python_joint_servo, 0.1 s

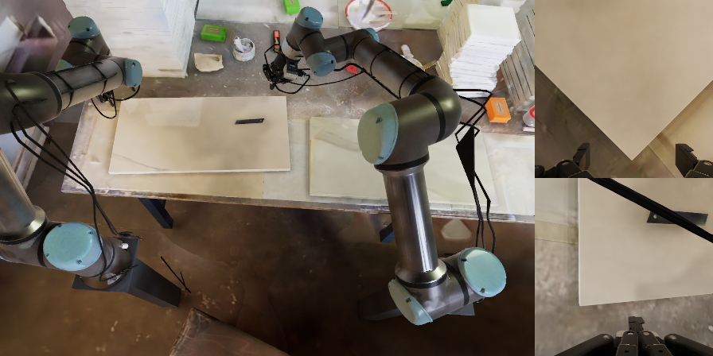R joints 114 -40 61 -118 -71 21, 660 39 52, -3 34 -94, -8 94 34, 0. L joints 84 -68 106 -128 -90 -56, 578 572 41, 0 0 -100, -77 64 0, 87. Camera -198 11 1064, 43 2 -90, 6 -100 1
right.servo_j([1.995, -0.694, 1.056, -2.054, -1.245, 0.363])
right.gripper.move(0.000)
left.servo_j([1.465, -1.189, 1.856, -2.242, -1.572, -0.975])
left.gripper.move(0.087)

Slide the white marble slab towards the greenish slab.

right.servo_j([2.001, -0.690, 1.053, -2.055, -1.244, 0.368])
